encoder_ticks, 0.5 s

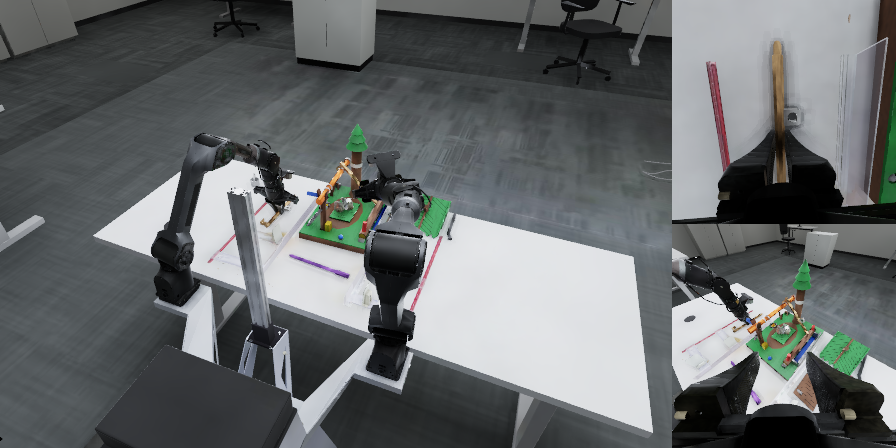R joints 9 67 -43 67 31 -80, 312 -141 280, 65 55 -52, 65 -76 0, 60. L joints -7 123 -81 -2 40 -8, 442 235 16, 19 0 -98, -3 -100 -1, 11. Camera -614 -423 926, 72 31 -62, 38 -92 -1
2148,2814,1561,2815,2404,1132,60,1963,3449,1125,2025,2506,1955,11

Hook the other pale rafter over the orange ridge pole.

2169,2850,1571,2706,2321,1130,60,1963,3379,1136,2017,2568,1962,0
